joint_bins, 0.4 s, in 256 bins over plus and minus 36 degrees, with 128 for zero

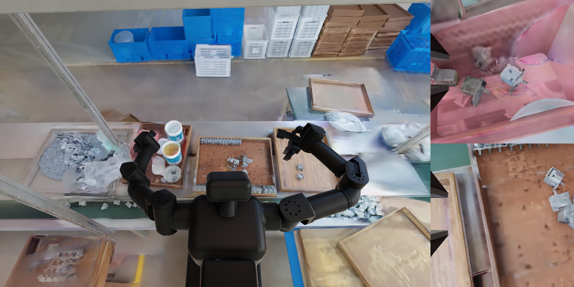R joints -89 -73 93 -102 -21 40 78, 423 -371 218, -11 24 -96, 96 -23 -16, 39. L joints -58 47 -59 -58 2 68 -35, 527 580 85, 19 44 -88, -41 -78 -48, 30. Camera -198 20 1274, 56 3 -83, 1 -100 -2

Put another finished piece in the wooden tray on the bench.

128 128 128 128 128 128 128 91 93 165 86 102 104 94 63 91
